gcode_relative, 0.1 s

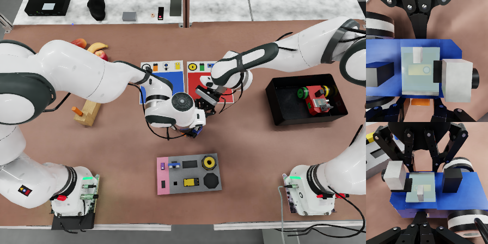R 307 -45 43, -54 45 -71, 65 76 -1, 1. L 231 23 39, 3 -1 -100, -66 -75 -1, 38. Camera -56 18 936, 36 1 -93, 0 -100 -2

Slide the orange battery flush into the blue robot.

T1 G91 G1 X0.0 Y0.0 Z0.0 A0.0 B0.0 C0.0 S0.0
T2 G91 G1 X-3.6 Y3.4 Z-0.3 A0.0 B0.0 C0.0 S38.8
